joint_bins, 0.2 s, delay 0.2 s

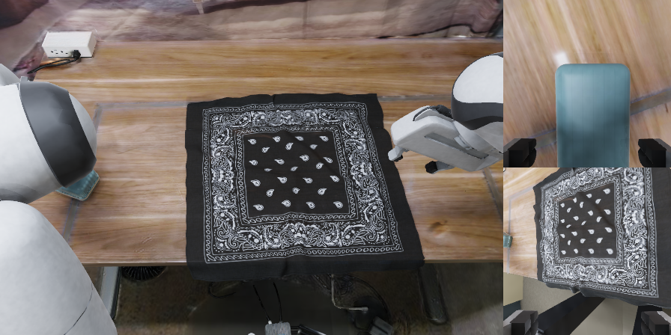R joints 12 -25 -17 -153 27 125 25, 384 -214 283, 2 48 -87, 0 -87 -48, 78. L joints 20 29 8 -119 -10 146 12, 510 517 76, -2 -5 -100, 93 -37 0, 77. Camera 2 86 881, 53 -1 -85, -2 -100 0

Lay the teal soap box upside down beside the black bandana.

128 128 128 128 128 128 128 255 128 128 128 128 128 128 129 254
